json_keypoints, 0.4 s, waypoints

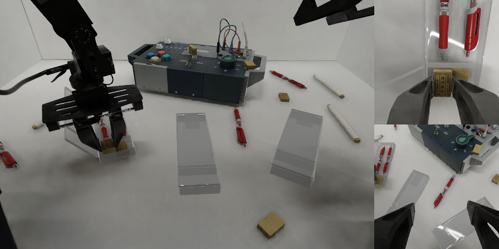R 211 -163 255, 60 41 -69, 49 -87 -9, 68. L 220 164 35, 13 5 -99, 41 -91 1, 21. Camera -104 13 312, 81 0 -59, -1 -100 0
{"right": {"points": [140.1, -212.3, 337.8, 190.0, -125.0, 258.8, 233.0, -201.8, 250.6]}, "left": {"points": [204.1, 157.9, 153.7, 227.9, 145.3, 35.0, 211.2, 182.8, 34.7]}}

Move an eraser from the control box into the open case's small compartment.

{"right": {"points": [140.1, -212.3, 337.9, 190.2, -124.9, 259.1, 233.2, -201.8, 250.8]}, "left": {"points": [204.2, 157.9, 153.7, 231.0, 138.5, 35.0, 208.1, 189.7, 34.7]}}
